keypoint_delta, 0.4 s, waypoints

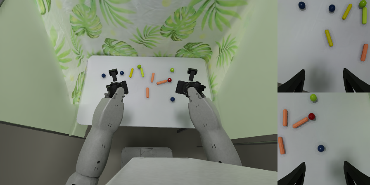R 252 713 328, 11 87 48, 97 0 -24, 58. L -125 716 328, -11 87 48, 97 -1 24, 58. Base. Head 0 66. Camera 984, -1 92 39, 100 1 0

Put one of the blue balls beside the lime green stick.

R500500500496500501504500499 L500500500505500501496500499 B520500500
